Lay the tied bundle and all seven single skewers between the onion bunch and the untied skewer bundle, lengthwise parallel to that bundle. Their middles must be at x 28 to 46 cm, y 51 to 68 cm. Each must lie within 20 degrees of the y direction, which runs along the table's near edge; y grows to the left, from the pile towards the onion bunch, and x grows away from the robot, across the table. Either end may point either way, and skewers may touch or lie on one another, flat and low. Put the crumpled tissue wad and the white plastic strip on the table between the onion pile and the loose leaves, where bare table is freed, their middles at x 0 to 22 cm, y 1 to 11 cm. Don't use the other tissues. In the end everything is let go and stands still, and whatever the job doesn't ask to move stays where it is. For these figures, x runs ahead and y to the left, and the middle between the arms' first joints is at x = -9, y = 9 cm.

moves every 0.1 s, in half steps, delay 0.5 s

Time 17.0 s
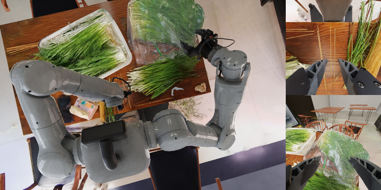C589 R553689322452558566581499559079e586684209 L468751254500600500403500476029e421621265

L500506500
L500506500
L500504498
Le508496500
Le508496500
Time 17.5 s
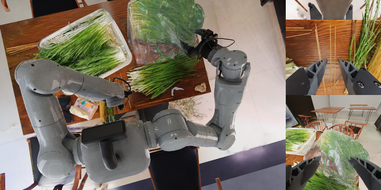C589 R553689322452558566581499559079e586684209 L468754254500600500403500476029e422624266

hold
hold
hold
hold
L500502500
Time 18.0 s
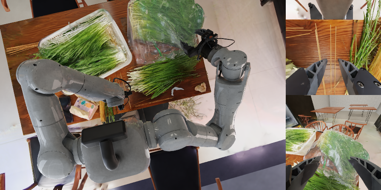C589 R553689322452558566581499559079e586684209 L468754254500600500403500476029e423624266

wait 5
L500500500
L500500500500500500471
L500500500500500500471
L500498500500500500484
L500498500
hold
hold
hold
L503482495498496500500
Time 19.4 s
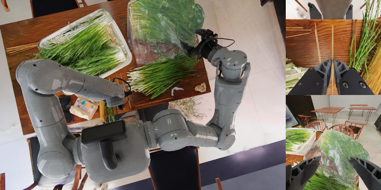C589 R553689322452558566581499559079e586684209 L468754254500600500403500476001e423623266

L506468491498494500500
L516460483500486498500
L520458473502478500500
L520462471500480500500
L520468473500482498500
L511482486500490498500
L507494493
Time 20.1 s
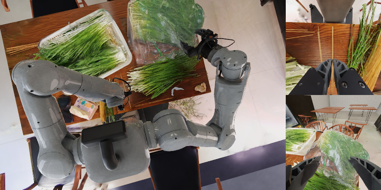C589 R553689322452558566581499559079e586684209 L468749252500600500405500470001e421621265

hold
hold
hold
L509488498500488500500
L517476497500474500500
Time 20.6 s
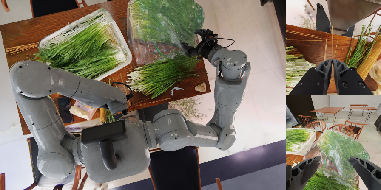C589 R553689322452558566581499559079e586684209 L471742248500600500409500458001e419620264

L527458495500458500500
L534444495500444498500
L527426497501438496500
L515414499499438496500e454492486
L484410509501440496500e448436455
L450410526506442499500
L411438537508458500500
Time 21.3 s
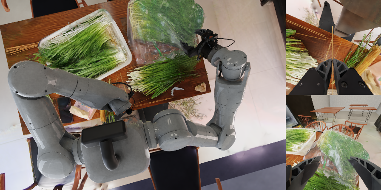C589 R553689322452558566581499559079e586684209 L475734247499600500427499432001e414619263

L388466538508474500500e400440392
L375484532504478501500e412446382
L370486537506480501500
L371488533504480501500
L374488529504480501500e443492380
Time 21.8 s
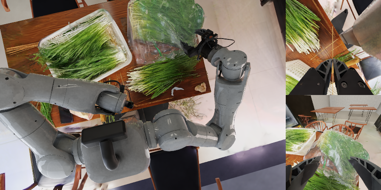C589 R553689322452558566581499559079e586684209 L467714250501600501471501404000e398611250

L375488532504480501500e456498387
L373488533504478501500
L374490536504478499500
L376490538504480499500
L375492540504482501500
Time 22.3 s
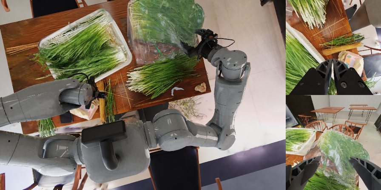C589 R553689322452558566581499559079e586684209 L432710260501600505488505401000e376605220

L374496539504484501500
L374498539504486501500e478536467
L374498539506486501500e478538477
L377502542506486499500
L375502542504488501500
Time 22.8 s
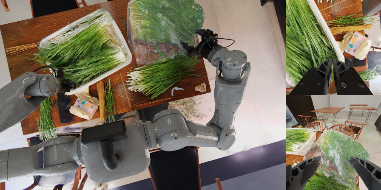C589 R553689322452558566581499559079e586684209 L403708268500600508502508400000e368609201

L374506539502488500500
L375508540502488500500
L375508542504490503500
L373506541504490503500e491524543
L377526540504490503500e493532556
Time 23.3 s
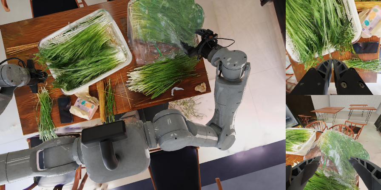C589 R553689322452558566581499559079e586684209 L371707279499599513511513401000e364615197

L386546538504490501500
L418582524500492500500
L442610515
L473630501
L489632496
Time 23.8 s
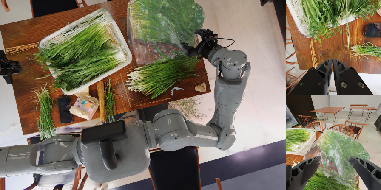C589 R553689322452558566581499559079e586684209 L340710290497599517519517403000e363620207

L499618494
L500602492e502556531
L501572496e502542521
L501550496
L500524502500500502514
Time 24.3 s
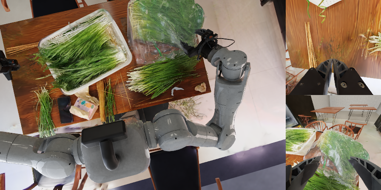C589 R553689322452558566581499559079e586684209 L327739295497598518522518404000e363633223

L500508500500500502512
L502500502502500500508
hold
hold
hold
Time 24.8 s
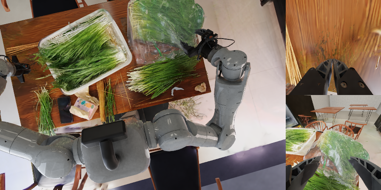C589 R553689322452558566581499559079e586684209 L327753294496599516523517404004e363641228

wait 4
L498476500
L498452500
L498414502
L500388502
L505372505
L514370503502504500500
